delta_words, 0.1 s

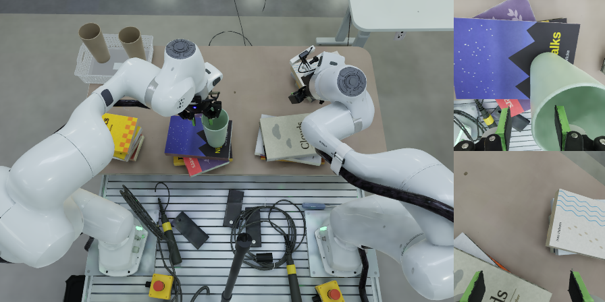R 259 939 635, -11 84 54, 83 -22 51, 87. L -78 948 515, 8 100 0, 100 -8 0, 48. Camera 1171, 0 92 40, 100 0 0

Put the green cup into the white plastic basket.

L right 0 close 3
